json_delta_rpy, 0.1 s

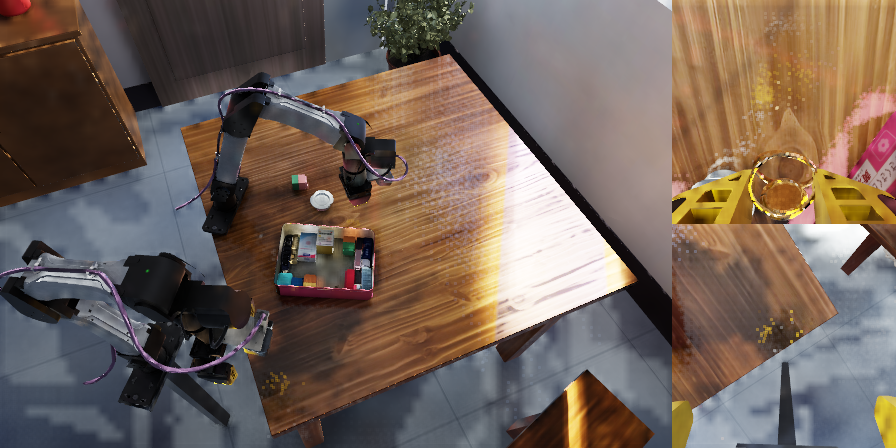R 255 -215 262, 34 2 -94, 6 -100 0, 93. L 364 296 83, 6 4 -100, 54 -84 0, 27. Camera 495 -430 1084, -14 53 -84, 97 24 -1

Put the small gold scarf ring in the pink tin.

{"left": {"position": {"x": -2.3, "y": -9.2, "z": 0.1}, "rotation": {"roll": -0.2, "pitch": -0.2, "yaw": -5.6}, "grip": 0.26}}
